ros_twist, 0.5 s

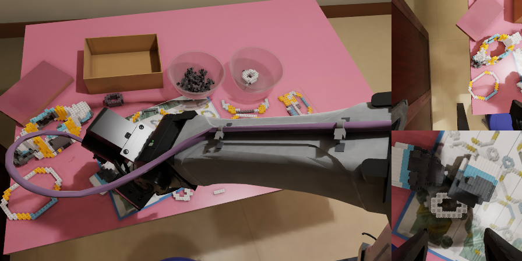R 243 39 45, 23 23 -95, 72 -70 0, 50. L 277 356 309, 47 -1 -88, 1 -100 2, 90. Camera 60 -6 570, 46 -14 -88, -17 -98 7

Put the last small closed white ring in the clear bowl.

right_twist: {linear: {x: 0.002, y: 0.020, z: -0.051}, angular: {x: 0.00, y: 0.01, z: -0.06}}
right_gripper: {position: 0.052}
left_twist: {linear: {x: 0.000, y: 0.000, z: 0.000}, angular: {x: 0.00, y: 0.00, z: 0.00}}
left_gripper: {position: 0.090}
